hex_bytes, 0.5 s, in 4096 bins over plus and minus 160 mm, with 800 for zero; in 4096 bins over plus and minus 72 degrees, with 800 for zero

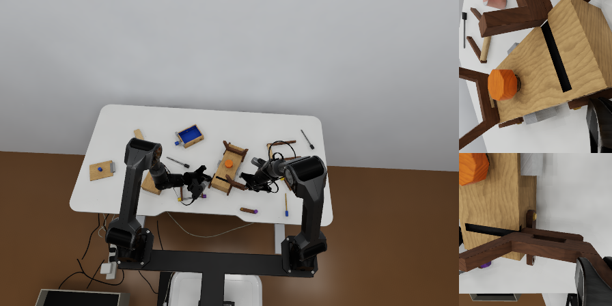R 110 1101 415, -32 94 11, 87 34 -35, 13. L -67 1146 467, 73 63 27, -49 75 -44, 0. Camera 1200, 2 89 46, 100 -2 0

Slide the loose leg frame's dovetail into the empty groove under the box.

80771883E8018017FBFFF7F77F98028027FD805FFF
